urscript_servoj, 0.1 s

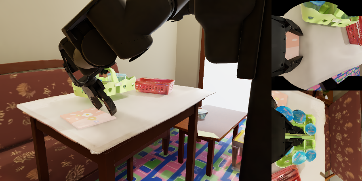R joints -93 -5 104 -79 -151 4 -70, 538 96 138, 47 -1 -88, -3 -100 0, 17. L joints -4 60 -22 -109 -5 12 -72, 341 252 3, -4 -48 -88, -99 13 -2, 94. Camera -240 762 272, 63 -74 -23, -77 -64 -1
servoj([-1.6185, -0.0789, 1.8220, -1.3799, -2.6334, 0.0634, -1.2252]) # right
rq_move(214) # right
servoj([-0.0744, 1.0465, -0.3770, -1.8939, -0.0875, 0.2057, -1.2544]) # left
rq_move(33) # left

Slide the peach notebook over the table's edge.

rq_move(255) # right
servoj([-0.0527, 1.0751, -0.3507, -1.8505, -0.0653, 0.1724, -1.2493]) # left
rq_move(36) # left
